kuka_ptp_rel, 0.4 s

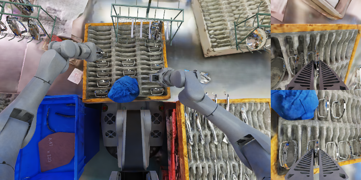R joints -58 -46 -46 -115 -36 -44 60, 455 -148 116, 30 16 -94, 95 1 31, 15. L joints 43 38 41 -76 -155 -13 52, 612 202 114, 37 -27 -89, 93 3 38, 15. Camera 211 1 951, 19 -2 -98, -1 -100 2

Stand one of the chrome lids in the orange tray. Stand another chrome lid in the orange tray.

R: PTP_REL {A1 1.64, A2 0.90, A3 -0.71, A4 2.78, A5 1.16, A6 0.80, A7 0.28}
R: GRIP(7.6)
L: PTP_REL {A1 -1.97, A2 -1.48, A3 0.89, A4 4.72, A5 -0.46, A6 2.63, A7 0.26}
L: GRIP(8.7)
